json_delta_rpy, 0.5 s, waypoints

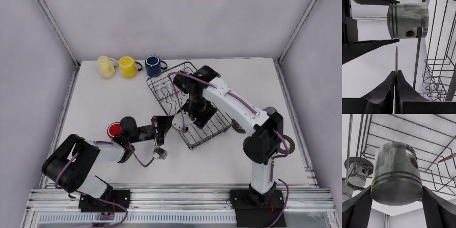R 292 -89 192, 0 -1 -100, 64 77 -1, 59. L 268 20 186, 20 -98 -2, -3 1 -100, 2. Camera -156 7 954, 51 3 -86, 0 -100 -3

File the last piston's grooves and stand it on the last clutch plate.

{"right": {"position": {"x": -6.7, "y": 16.9, "z": -1.6}, "rotation": {"roll": 0.2, "pitch": 0.3, "yaw": 4.9}, "grip": 0.21}, "left": {"position": {"x": -0.4, "y": 0.2, "z": 2.6}, "rotation": {"roll": -0.3, "pitch": -1.1, "yaw": 0.0}, "grip": 0.00}}
